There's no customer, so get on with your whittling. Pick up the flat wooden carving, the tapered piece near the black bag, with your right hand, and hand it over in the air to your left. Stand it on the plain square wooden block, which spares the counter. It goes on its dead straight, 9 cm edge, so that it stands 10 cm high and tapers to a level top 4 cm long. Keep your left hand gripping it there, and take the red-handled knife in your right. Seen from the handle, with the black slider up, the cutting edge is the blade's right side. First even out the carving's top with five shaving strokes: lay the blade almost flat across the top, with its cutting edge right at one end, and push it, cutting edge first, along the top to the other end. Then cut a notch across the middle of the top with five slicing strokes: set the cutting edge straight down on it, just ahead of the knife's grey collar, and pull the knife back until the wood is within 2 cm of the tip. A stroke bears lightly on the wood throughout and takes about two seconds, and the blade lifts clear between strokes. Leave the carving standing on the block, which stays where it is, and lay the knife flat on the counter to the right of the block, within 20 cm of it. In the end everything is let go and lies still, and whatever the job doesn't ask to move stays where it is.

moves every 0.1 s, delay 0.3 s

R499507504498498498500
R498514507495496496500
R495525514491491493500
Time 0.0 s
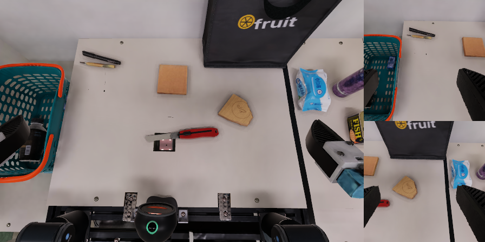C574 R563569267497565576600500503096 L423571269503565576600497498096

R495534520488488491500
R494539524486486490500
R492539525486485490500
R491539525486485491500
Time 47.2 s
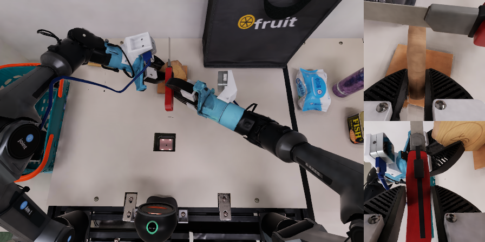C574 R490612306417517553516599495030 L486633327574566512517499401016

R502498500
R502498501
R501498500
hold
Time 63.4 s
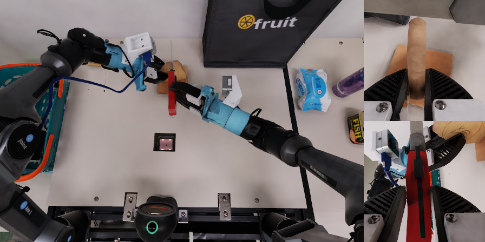C574 R492611304415513552511599494030 L486633327574566512517499401016

R499508501
R499504497
R500503494
R501502491
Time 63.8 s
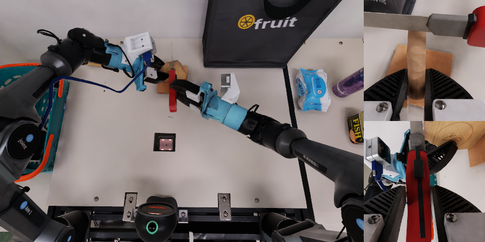C574 R492614306415514551512599492030 L486633327574566512517499401016

R501502489
R501502487
R501502486
R500502486
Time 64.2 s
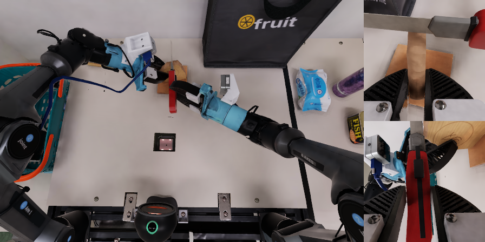C574 R492615305415513551512599494030 L486633327574566512517499401016

R500501485
R500501485
R500502485
R500502486
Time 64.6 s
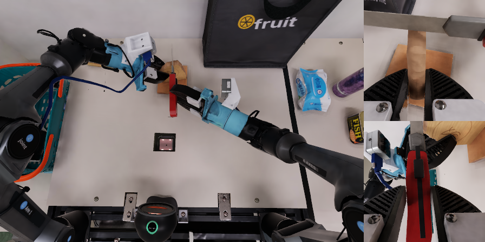C574 R493615302415513552512599494030 L486633327574566512517499401016

R500501486
R501501485
R501501485
R501502485
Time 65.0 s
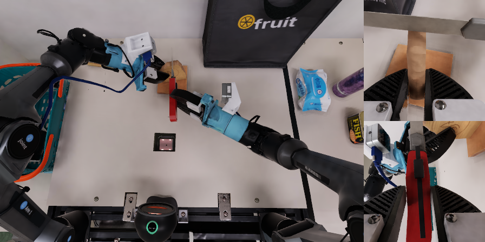C574 R492615299415513552512599494030 L486633327574566512517499401016

R500501486
R500501486
R500501486
R501501485
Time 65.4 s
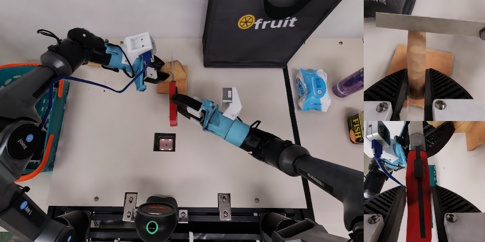C574 R493615296415513551512599494030 L486633327574566512517499401016

R501501485
R501496489
R501491492
R501487494
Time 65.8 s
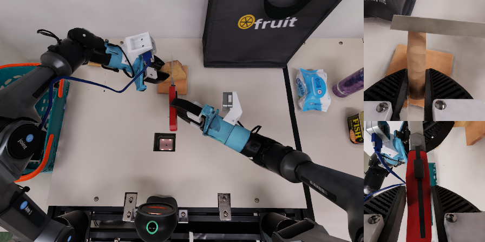C574 R493615292415513551512599494030 L486633327574566512517499401016

R500486494
R499490494
R498494495
R498497496
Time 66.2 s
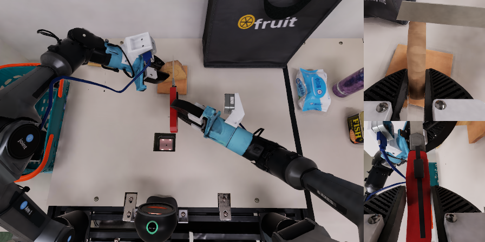C574 R493612291416513552512599494030 L486633327574566512517499401016

R498497496
R498496496
R498496496
R499497497
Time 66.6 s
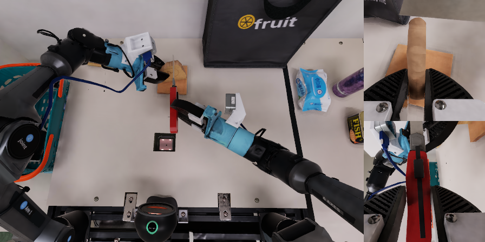C574 R493611290416514552512599493030 L486633327574566512517499401016

hold
hold
hold
hold
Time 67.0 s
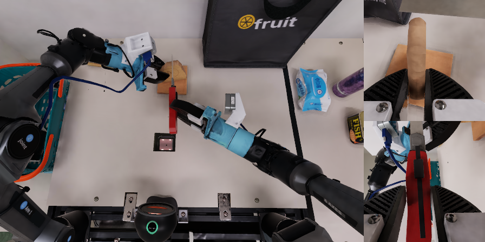C574 R493610290416513552512599494030 L486633327574566512517499401016

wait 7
R503502500501501496490
R506503501503502492490
R512507502505504485490
R517510502507505479490
R520514503507505475490
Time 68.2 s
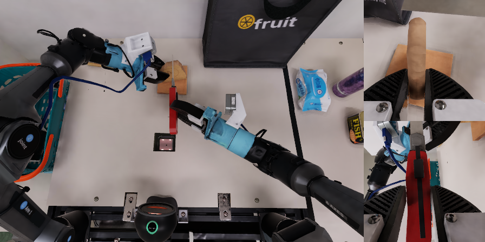C574 R493610290416515552513599494030 L486633327574566512517499401016

R522516504507505474490
R523518504506505473490
R523517506505504473490
R523517507504503473490
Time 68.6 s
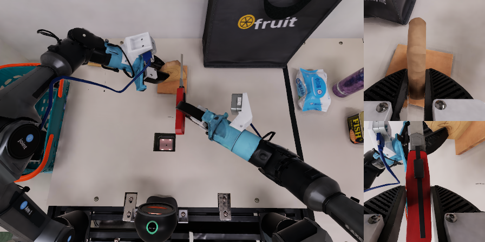C574 R499613290423528558534594499030 L486633327574566512517499401016

R522517508504503473490
R521518508503502473490
R520519508502501473490
R518518508500501474490
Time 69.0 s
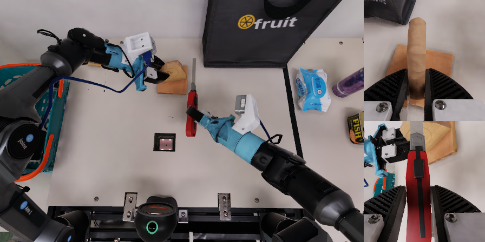C574 R506620290437547562560580500030 L486633327574566512517499401016

R517519507500500473490
R516521506499499472490
R516522506498499472490
R515522505497498472490
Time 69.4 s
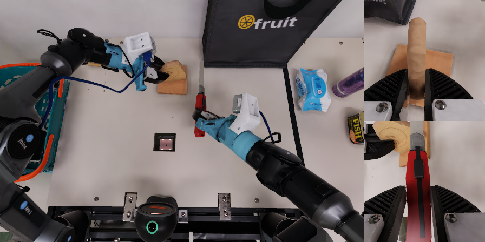C574 R512626291454563563580560500030 L486633327574566512517499401016

R514521504496498472490
R513520503496498473490
R512520503496498473490
R510522503495499477490
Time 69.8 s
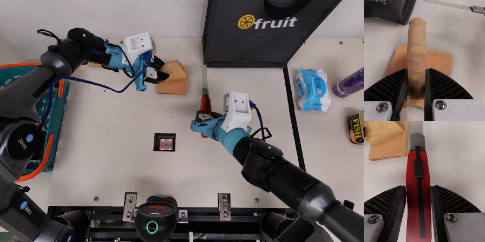C574 R517632292473575560594533502030 L486633327574566512517499401016

R508524503495499481490
R506520504497499488490
R504515503499500493490
R502509504500500496490
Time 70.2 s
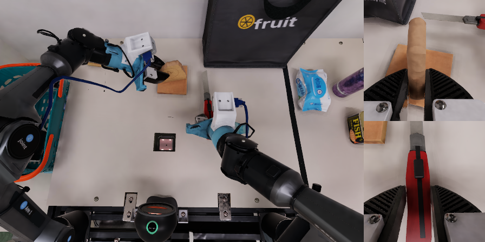C574 R520639292492583556600508503030 L486633327574566512517499401016

R502507503
R502505502
R502504502
R502504502
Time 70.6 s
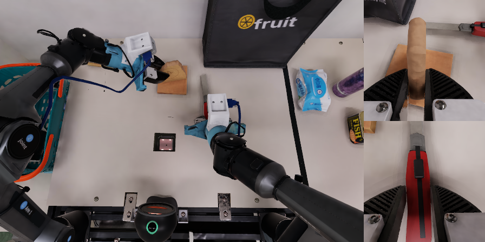C574 R520643292497584554600501505030 L486633327574566512517499401016

R502504501
R502503501
R502503501
R501502501
